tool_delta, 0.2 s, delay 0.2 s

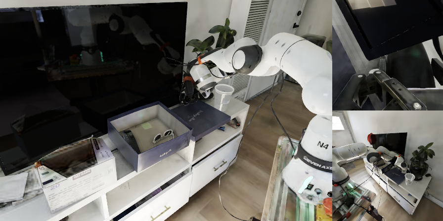R 117 683 1265, -62 70 35, -14 -54 83, 67. Camera 918, 2 53 85, 100 -5 0

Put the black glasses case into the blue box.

R504509480487493508460
